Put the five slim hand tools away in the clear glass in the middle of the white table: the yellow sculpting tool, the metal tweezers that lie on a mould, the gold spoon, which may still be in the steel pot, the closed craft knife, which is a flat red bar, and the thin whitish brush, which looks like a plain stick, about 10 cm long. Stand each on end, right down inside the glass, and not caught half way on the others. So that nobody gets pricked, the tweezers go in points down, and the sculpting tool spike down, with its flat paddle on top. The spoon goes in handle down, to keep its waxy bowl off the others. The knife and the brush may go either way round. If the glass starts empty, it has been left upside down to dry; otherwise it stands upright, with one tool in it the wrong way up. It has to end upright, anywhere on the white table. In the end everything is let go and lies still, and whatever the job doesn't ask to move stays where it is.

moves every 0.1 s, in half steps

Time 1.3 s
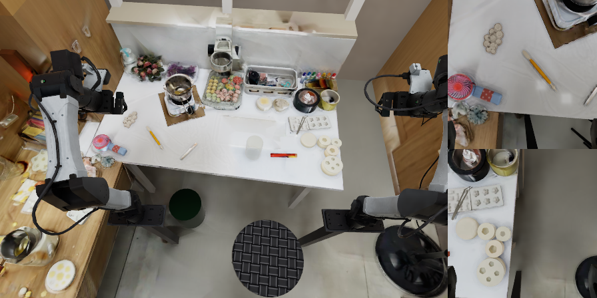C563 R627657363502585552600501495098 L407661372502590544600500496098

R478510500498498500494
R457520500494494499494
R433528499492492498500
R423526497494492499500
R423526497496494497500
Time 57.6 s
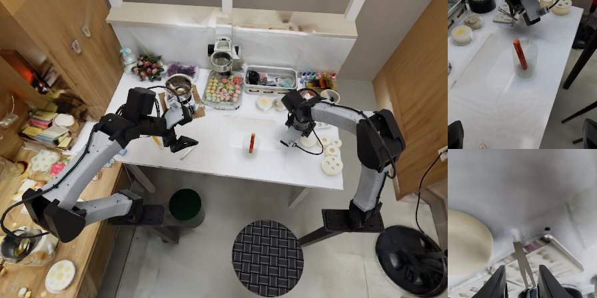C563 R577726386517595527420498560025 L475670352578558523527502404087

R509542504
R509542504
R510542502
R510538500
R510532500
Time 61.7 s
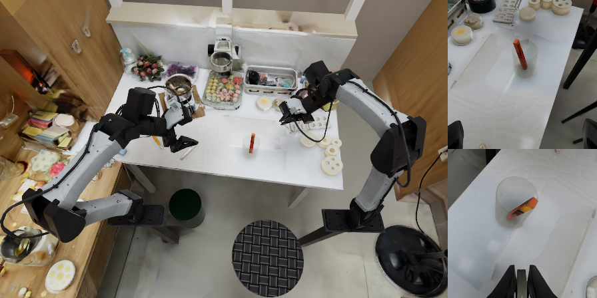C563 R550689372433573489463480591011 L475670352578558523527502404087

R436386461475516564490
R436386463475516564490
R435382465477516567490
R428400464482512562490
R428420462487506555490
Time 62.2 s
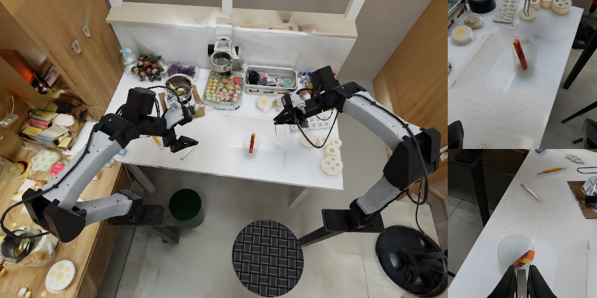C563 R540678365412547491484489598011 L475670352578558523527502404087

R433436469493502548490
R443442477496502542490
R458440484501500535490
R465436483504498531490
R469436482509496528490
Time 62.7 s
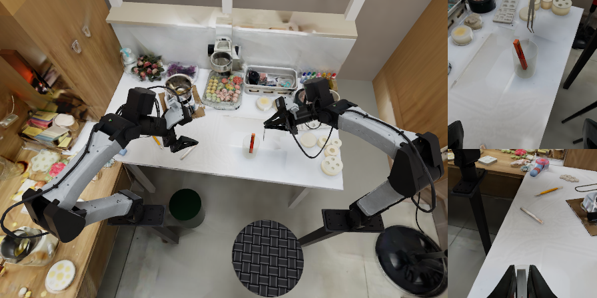C563 R532679363406535493491495599011 L475670352578558523527502404087

R472444476508494524490
R474450475508494522490
R478452477508494522490
R478456477508494520490
R482452478511494518490
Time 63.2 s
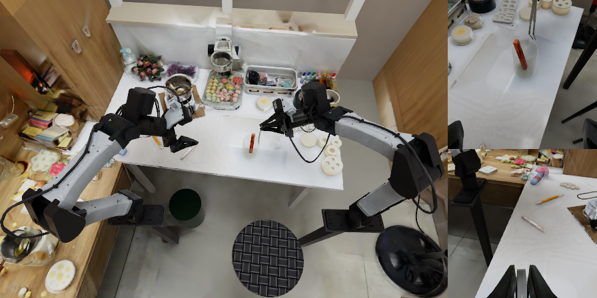C563 R529679361405530493492497600011 L475670352578558523527502404087

R487450481511494516490
R491450484511494514490
R495452485511494514490
R495452485511494514490
R495454483512494512490
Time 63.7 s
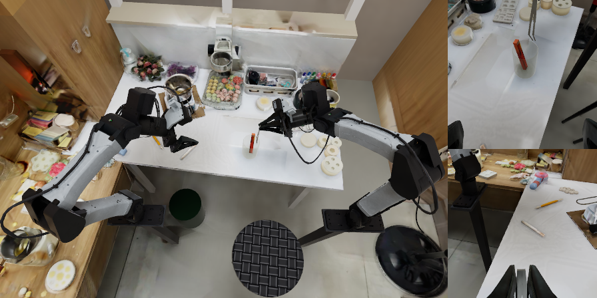C563 R528677361404527494492495600011 L475670352578558523527502404087

R495458485510494512490
R496472487507494507490
R497488493
hold
hold
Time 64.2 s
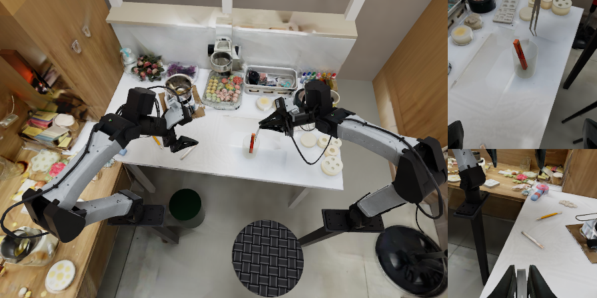C563 R527672359403523493490491599011 L475670352578558523527502404087

R500504500
R500504502
R500504502
R500504502
R500504502
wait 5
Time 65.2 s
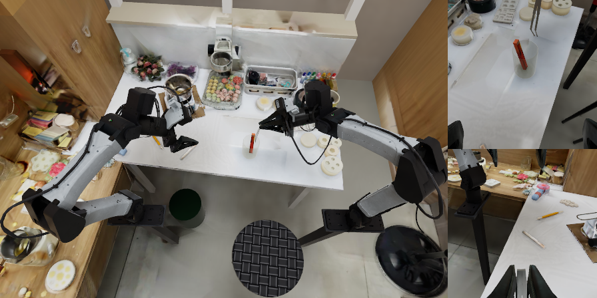C563 R527673359403523492490491599011 L475670352578558523527502404087

hold
R497516506502496502490
R495530507503490505490
R490552508505488507490
R490566508505488507490
R493572505505492507490
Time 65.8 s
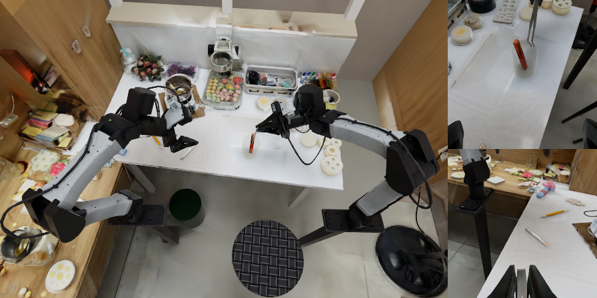C563 R525681360403522487485492599011 L475670352578558523527502404087

R493574505505494505490
R493574505505496505490
R491568504507498505490
R494550501505498505490
R492542498505498505490
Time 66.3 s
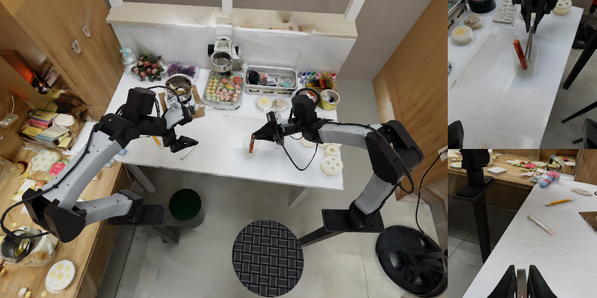C563 R524694361403522486484491598011 L475670352578558523527502404087

R492534500505500505490
R494538499
R496542497
R498530498
R498526498
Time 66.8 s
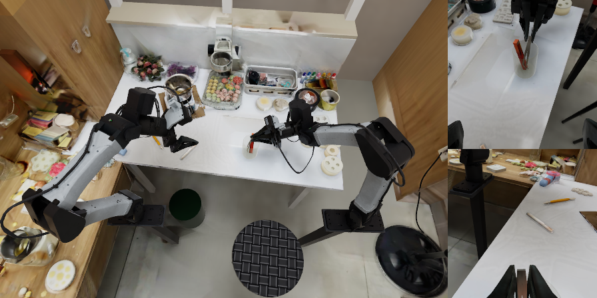C563 R523699362403520486483488598011 L475670352578558523527502404087

R500524498
R500530498
R500534498
R501534496
R501528496
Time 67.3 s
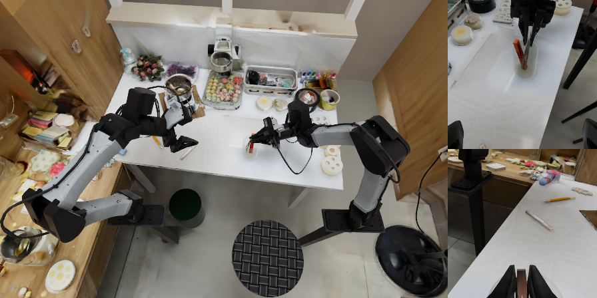C563 R522702362403519486483487598011 L475670352578558523527502404087

R501522496
R501518496
R503516496
R503516496
R503518496
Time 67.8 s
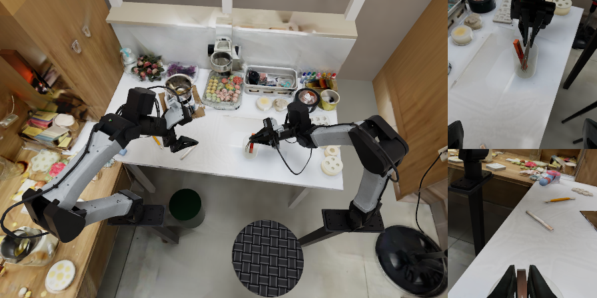C563 R522703362403519485483487598011 L475670352578558523527502404087

R505518497
R503516496
R502510498
hold
hold
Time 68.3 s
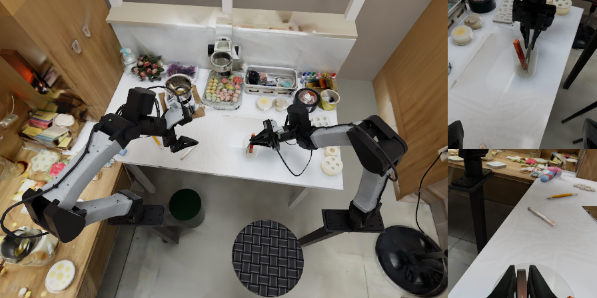C563 R522705361403520486483489598011 L475670352578558523527502404087

hold
hold
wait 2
R500500500500500500514
R500498500500498500511
R500500500500498500509
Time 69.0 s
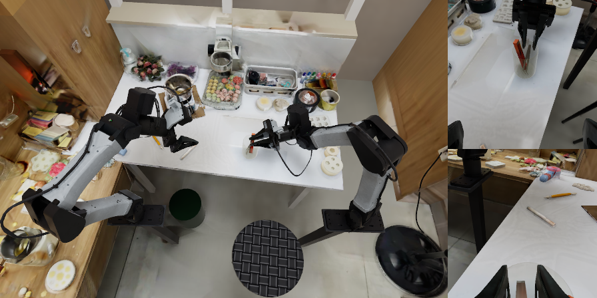C563 R522705361403520486484489598022 L475670352578558523527502404087

hold
hold
hold
hold
hold
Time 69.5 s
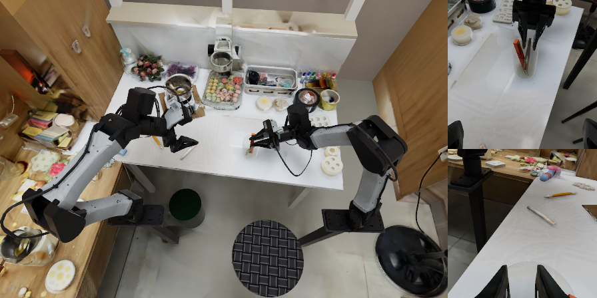C563 R522705361403520486484490598022 L475670352578558523527502404087

hold
R500496502
R500494502
R500494502
R500496502
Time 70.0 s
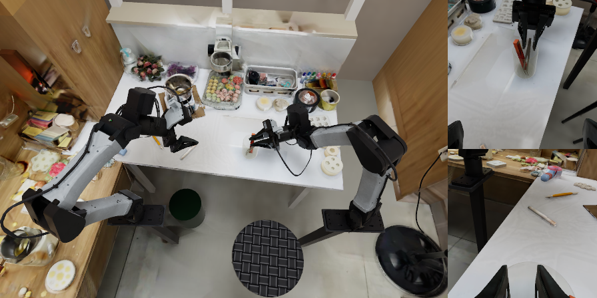C563 R522705361403520485483490598022 L475670352578558523527502404087

hold
hold
hold
R520482502 L500500500500500500460
R542466506 L500500500500500500460
R561448502500504498500 L499508504497498504460
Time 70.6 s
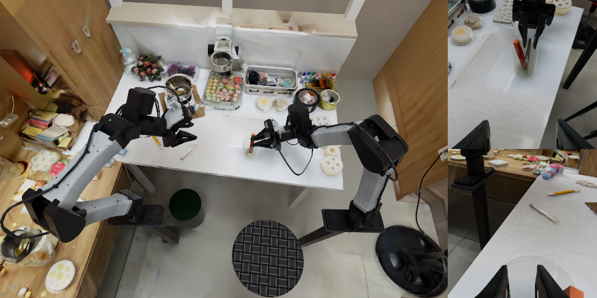C563 R524706361403521484482491598022 L475670352578558523527502404048

R573426500503510496500 L498516508495494507481
R576420488503510494500 L498522512492492511490
R577436472496514489500 L494540519486486520500
R579458460487522481500 L491554525481482525500
R574476457482526478500 L491552525481482527500
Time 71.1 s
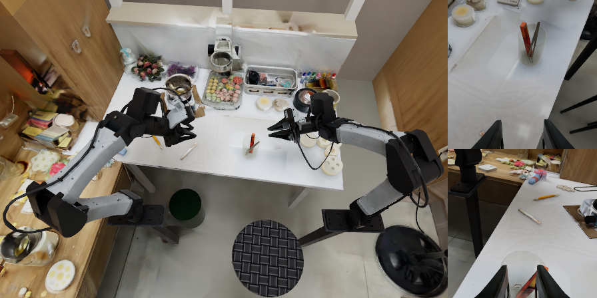C563 R539689362403524495492489599022 L474676355571566524533498406030

R575478462483530474500 L491550527482480527500
R577478468483534472500 L490550529482478529500
R575484470483534472500 L491548527484480528500
R577484468483536472500 L488552528482478529500
R579484469481536472500 L486552528482478531500
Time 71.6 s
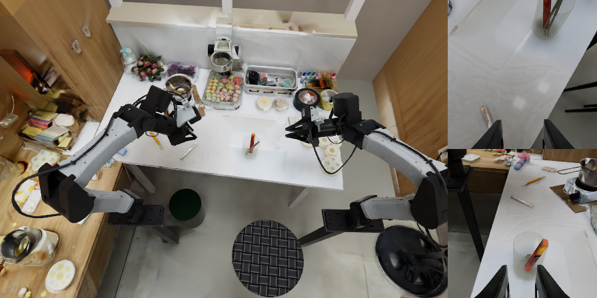C563 R552680356407535511510495599022 L472687360556580522544494410030

R577482472483536472500 L489548526482478529500
R579472473485536473500 L489550526482478529500
R579468471487536473500 L487554524482478531500
R577470470487534475500 L487550524482478529500
R573476469487532475500 L485560526479476535500
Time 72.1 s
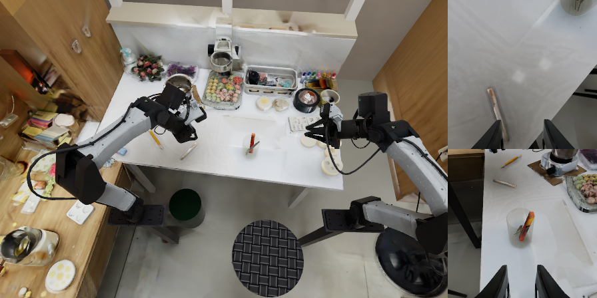C563 R565672352416547527530499595022 L470698365538591518556493417030

R569482469486530477500 L482568529476474538500
R550494475487522481500 L482576531474472542500
R530502479492514486500 L481574527476472542500
R517508485496506491500 L480554517481478533500
R512506492499504494500 L481542513484480530500
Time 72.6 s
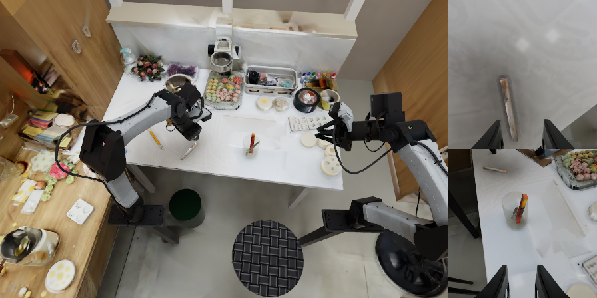C563 R572670349423555531539503592022 L469711371517598509568495427030

R509502494501504494500 L482536511485482526500
R507500495503504494500 L486536509485484526500
R507498497 L485536505485486524500
R504496499 L484530499486488522500
L486520497488492518500
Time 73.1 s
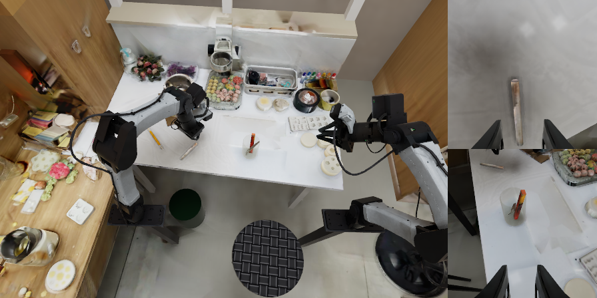C563 R573670349424557533540501592022 L468716374507600504574497433030

L488518498491492517500
L489520496491492517500
L486524497489492516500
L486526497488492518500
L489520496489494516500
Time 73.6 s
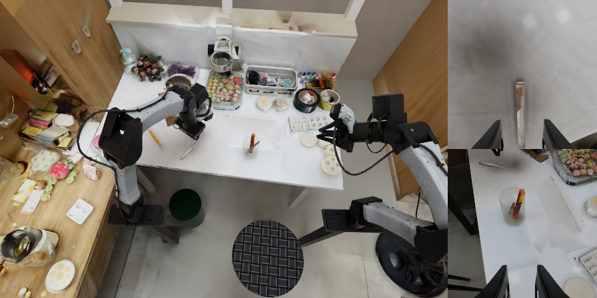C563 R573670349425557533541500591022 L467719376502600500577499436030

L489514494491496513500
L489508492494498511500
L490506490494498511500
L490506490494498509500
L490506490494500509500
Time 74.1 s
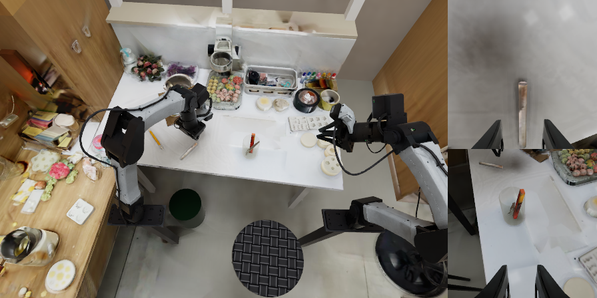C563 R573670349425557533541500591022 L467720376499600499578500437030

L491508492495500507500
L495506493495500505500
L499504496
hold
hold
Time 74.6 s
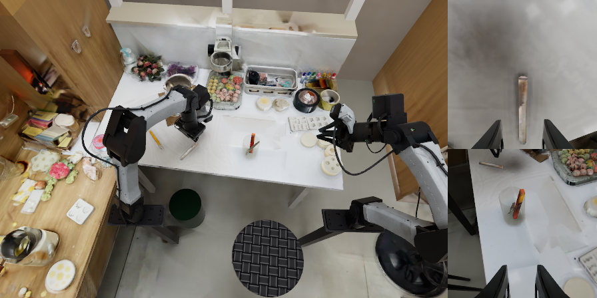C563 R573670349425557533541500591022 L466721374496600497578501437030

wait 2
L500504500
L500510500500500502500
L498516500
L498520498
L498520498500502502500
L496524497
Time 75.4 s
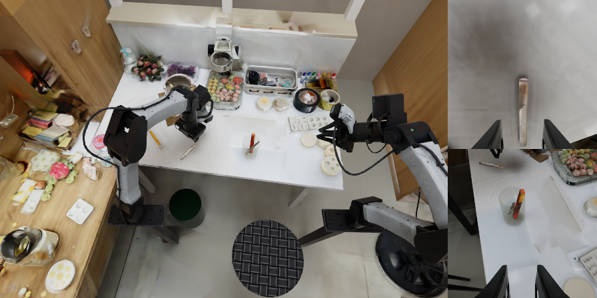C563 R573670349425557533541500591022 L466721375496600497578501437030

L495530493497502504500
L495530493
L495530493
L495530493498502502500
L495528493
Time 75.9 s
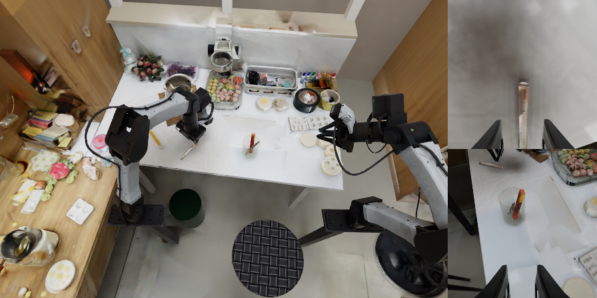C563 R573670349425557533541500591022 L465725374494600496577502437030

L495530493496502501500
L495530493
L495528493495504503500
L495530493
L495530493
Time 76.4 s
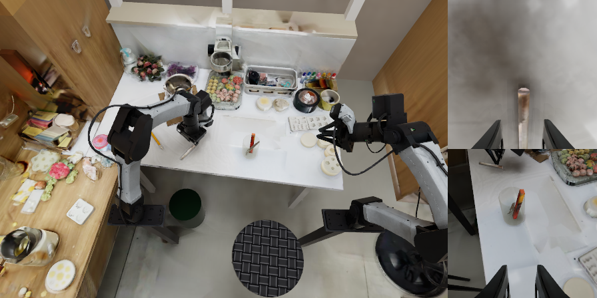C563 R573670349425557533541500591022 L465728374493600494577501437030

L495526493
L495528493
L497528495
L497526495
L497528495
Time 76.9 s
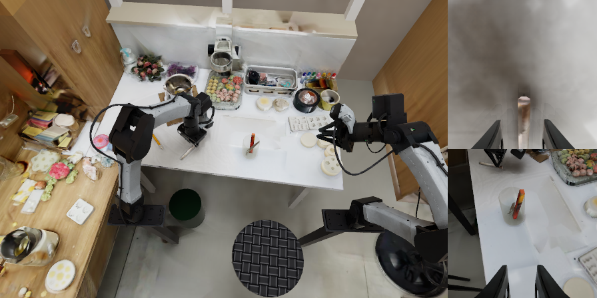C563 R573670349425557533541500591022 L465731374493600494577501437030

L495530493
L495528493
L495528493
L497528495
L497526495
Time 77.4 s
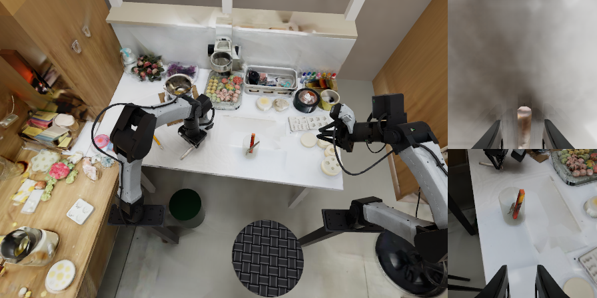C563 R573670349425557533541500591022 L465734374493600494577501437030

L495528493
L495530493
L495526493
L495528493
L500500500500500500500
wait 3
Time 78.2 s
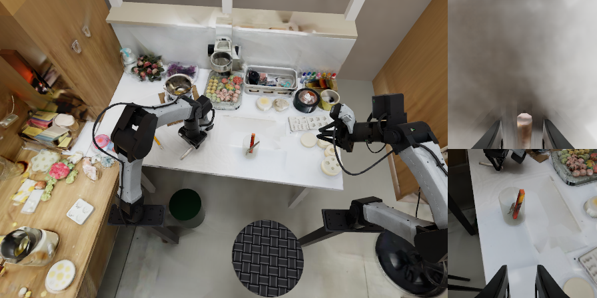C563 R573670349425557533541500591022 L465735374493600494577501437030

L500502500500500500470
L500502500500500500470
L500502500500500500488
L500502500500500500493
L500502500500500500493
L498502500500500500493
L500482500503502496493
L502464500507502495493
L521434498517506485493
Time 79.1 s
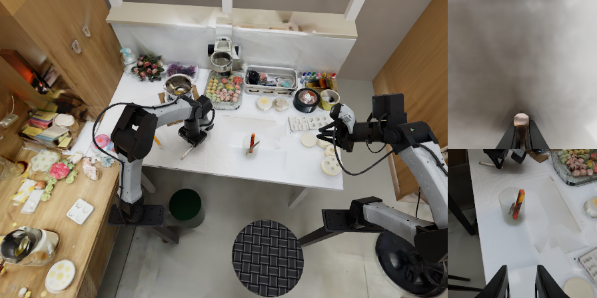C563 R573670349425557533541500591022 L466734374494600494577501437007

L540404495527510477493
L563386492537514466493
L577388491542514461493
L582402489543514459493
L583410492541512459493
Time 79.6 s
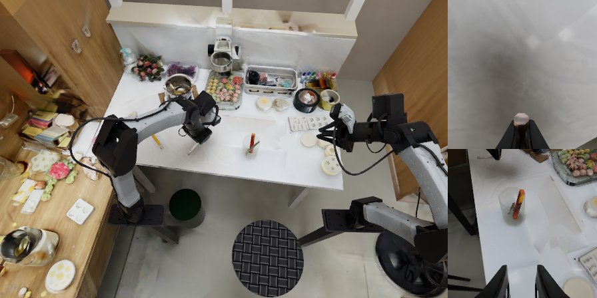C563 R573670349425557533541500591022 L477716371511598516571503430008

L584408496541510459493
L587400501543510455493
L589396501546510454493
L587394503546510454493
L587390505548510454493
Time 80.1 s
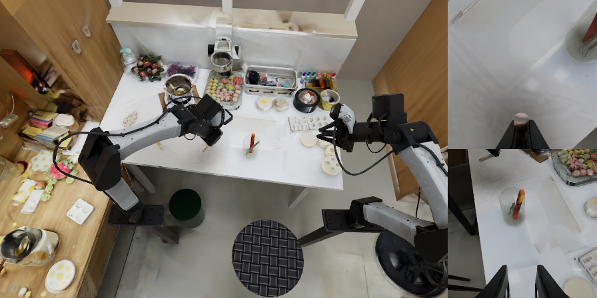C563 R573670349425557533541500591022 L493702368534587534565505424008

L586388507548510454493
L587384505550510453493
L587380505550510451493
L587376505551510449493
L587370505551510449493
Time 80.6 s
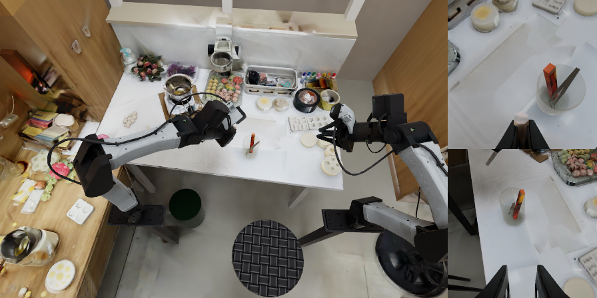C563 R573670349425557533541500591022 L509688366555568549559510420008

L583394504548508452493
L573418504543508457493
L560442504535506464493
L552456506530504471493
L543464508525502476493
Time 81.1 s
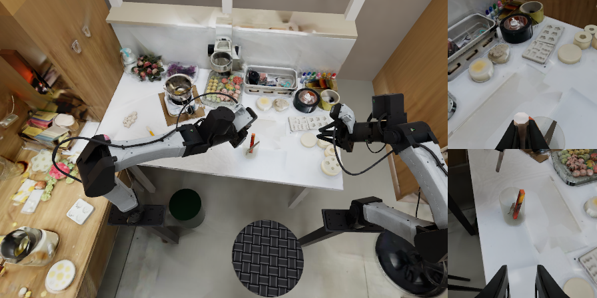C563 R573670349425557533541500591022 L522681365567548556557514419008

L535472507520502479493
L527474505518502481493
L526476503518502483493
L524480501515502485493
L524482501515502485493
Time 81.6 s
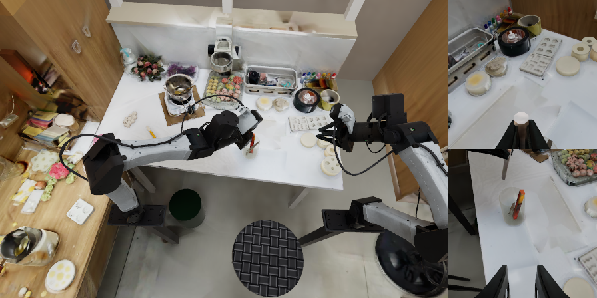C563 R573670349425557533541500591022 L526681365570542558557516419008

L522482502515502485493
L516480503513502486493
L512478502511502488493
L508474502511502488493
L506476501510500490493
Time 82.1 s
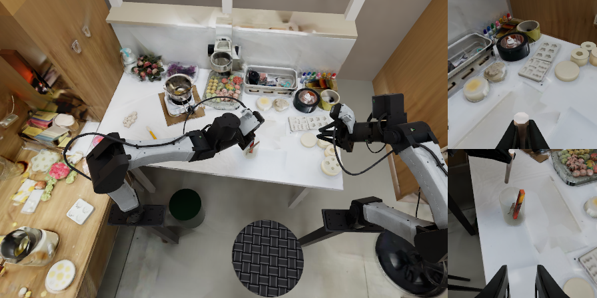C563 R573670349425557533541500591022 L528681365571539558557516420008

L504478501510500492493
L504480501508502491493
L502482500507502493493
L502484502505500493493
L502486502503500494493
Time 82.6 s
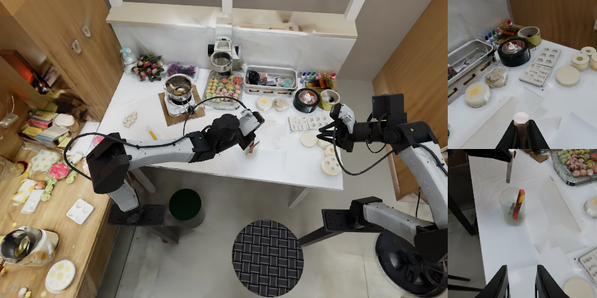C563 R573670349425557533541500591022 L529680365572535559557517420008

L500488500
L500492500
L498496500
L498496500
L498496500
hold
L498496500
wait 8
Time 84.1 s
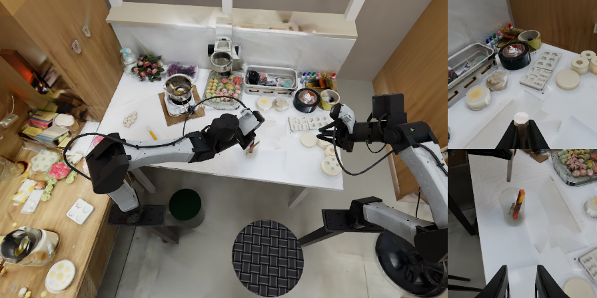C563 R573670349425557533541500591022 L529679365573534560558517420008

hold
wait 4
L498510500500502498493
L496522499499502496493
L495542495500504492493
L498554491498506487493
